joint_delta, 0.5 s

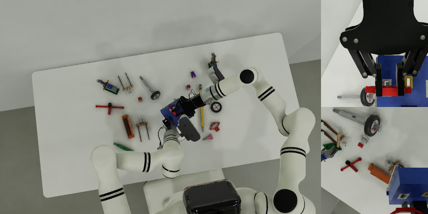R joints 60 85 -119 -52 120 76 66, 374 -14 229, -10 78 -61, -82 -41 -39, 17. L joints -86 -88 151 112 -52 -79 -47, 342 17 192, 49 -13 -86, -84 -36 -42, 22. Camera 222 81 1385, 16 -3 -99, -25 -97 -1

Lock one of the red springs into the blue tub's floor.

R509514499535499506479483 L501500500501501501500478
